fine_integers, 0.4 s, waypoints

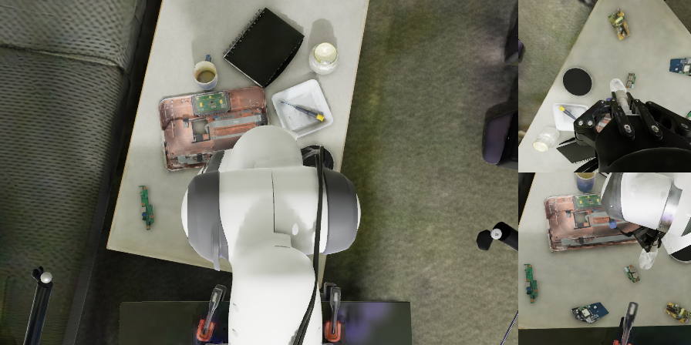R 453 -6 101, 0 0 -100, -43 90 0, 28. Camera 265 20 1470, 15 0 -99, 0 -100 0
45258,-583,10053,6970,-30582,42,2803

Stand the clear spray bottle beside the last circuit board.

45073,-798,11112,7162,-30542,43,17
